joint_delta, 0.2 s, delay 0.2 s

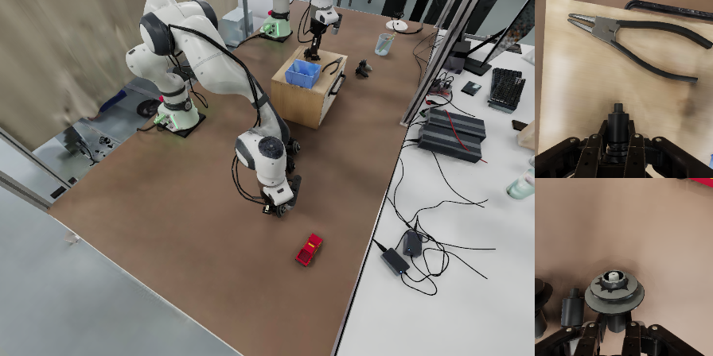R joints -18 42 -3 -98 3 138 -36, 628 -760 28, 0 0 -100, 24 -97 0, 26. L joints -47 35 -6 -77 3 111 -64, 466 -23 228, -1 0 -100, 22 -97 -1, 27. Camera 845 -1142 858, -29 49 -82, 87 49 -2

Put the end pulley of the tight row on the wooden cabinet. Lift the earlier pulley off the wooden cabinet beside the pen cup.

R509402499472491430500474 L505484504532497452513474
